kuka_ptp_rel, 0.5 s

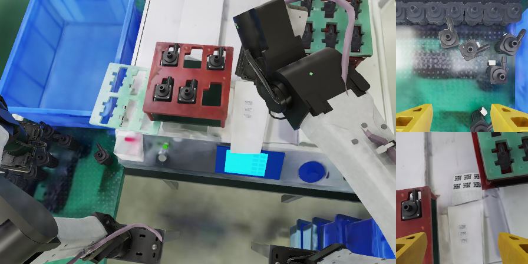R joints 33 90 87 -51 25 33, 373 -66 415, 68 -5 -73, -12 -99 -5, 61. L joints 48 89 53 -38 -15 -41, 180 493 228, -1 37 -93, 100 2 -1, 49. Camera 54 6 880, 32 9 -94, 13 -99 -6

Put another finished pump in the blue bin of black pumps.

R: PTP_REL {A1 5.96, A2 10.27, A3 9.28, A4 1.92, A5 0.68, A6 -0.39}
R: GRIP(62.2)
L: PTP_REL {A1 5.81, A2 12.39, A3 1.98, A4 8.79, A5 0.05, A6 -2.54}
L: GRIP(49.0)
